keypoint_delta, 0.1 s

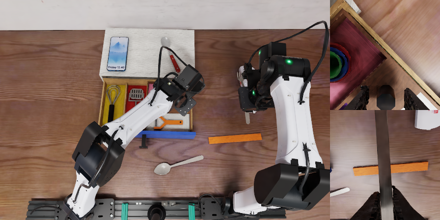R 269 674 242, 0 100 1, 100 0 3, 11. L 75 782 298, 25 94 24, 69 0 -73, 33. Camera 866, 1 95 32, 100 -1 0

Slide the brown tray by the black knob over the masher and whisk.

R500500500511500500489500500 L497512497503501495497501502
